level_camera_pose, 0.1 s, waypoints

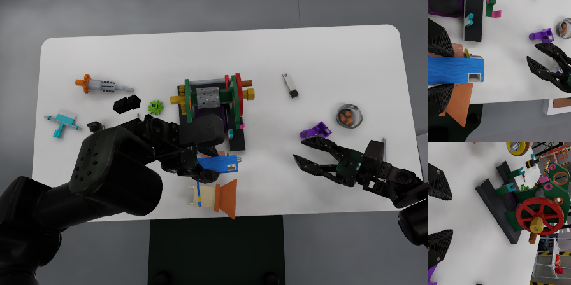R 234 803 115, -76 49 42, 56 17 81, 44. L -4 686 61, 52 84 -12, 7 -19 -98, 38. Camera 867, -1 99 17, 100 1 0
R559701279424549542556517581044 L499672265552584488507481402038

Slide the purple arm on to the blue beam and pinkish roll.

R568702279427551546560515579043 L499672265552585489507483402025
